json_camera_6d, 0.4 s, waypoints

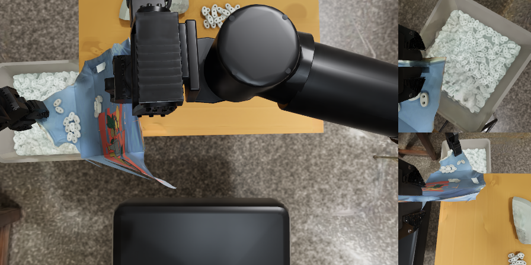R -102 -61 603, -25 3 97, 97 -4 25, 9. L -388 -34 883, 6 9 99, 82 -57 1, 9. Camera 907, -1 -4 -100
{"right": {"position": [-0.102, -0.061, 0.603], "rotation": [-0.046, -0.999, 0.022, 0.967, -0.039, 0.252], "gripper": 0.009}, "left": {"position": [-0.388, -0.034, 0.883], "rotation": [-0.562, -0.820, 0.110, 0.825, -0.565, 0.005], "gripper": 0.009}}

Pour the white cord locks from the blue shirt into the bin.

{"right": {"position": [-0.124, -0.060, 0.589], "rotation": [-0.047, -0.999, 0.022, 0.967, -0.040, 0.250], "gripper": 0.000}, "left": {"position": [-0.390, -0.034, 0.899], "rotation": [-0.538, -0.819, 0.201, 0.829, -0.557, -0.048], "gripper": 0.000}}
